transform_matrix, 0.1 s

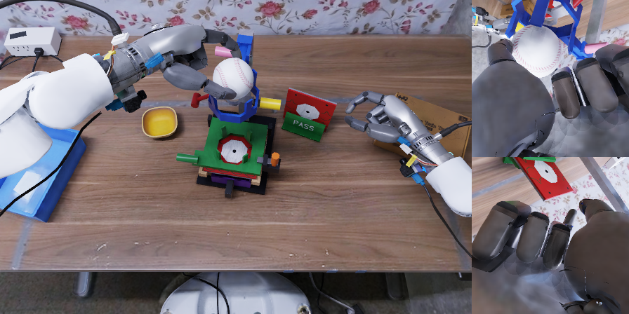R 597 -262 184, 29 85 -44, -93 36 7, 8, tips -42 -152 230, -40 -167 230, -19 -143 134, -1 -140 129, 18 -149 122. L 559 -3 365, -9 -64 -76, 99 -14 0, 64, tips -67 129 229, -69 208 228, -29 149 127, -8 150 123, 8 157 114. Camera 149 -4 863, 46 -1 -89, -4 -100 -1
right matrix: -0.212 -0.932 0.293 0.597 -0.388 0.356 0.850 -0.262 -0.897 0.066 -0.437 0.184; gripper: 0.008; thumb: -0.042 -0.152 0.230; index: -0.040 -0.167 0.230; middle: -0.019 -0.143 0.134; ring: -0.001 -0.140 0.129; little: 0.018 -0.149 0.122
left matrix: 0.105 0.990 -0.093 0.559 0.755 -0.140 -0.641 -0.003 -0.648 -0.003 -0.762 0.365; gripper: 0.064; thumb: -0.067 0.129 0.229; index: -0.069 0.208 0.228; middle: -0.029 0.149 0.127; ring: -0.008 0.150 0.123; little: 0.008 0.157 0.114

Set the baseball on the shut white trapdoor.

right matrix: -0.212 -0.932 0.294 0.597 -0.388 0.356 0.850 -0.263 -0.897 0.066 -0.437 0.183; gripper: 0.009
left matrix: 0.107 0.990 -0.090 0.560 0.753 -0.140 -0.643 -0.003 -0.649 0.001 -0.761 0.358; gripper: 0.050; index: -0.068 0.208 0.228
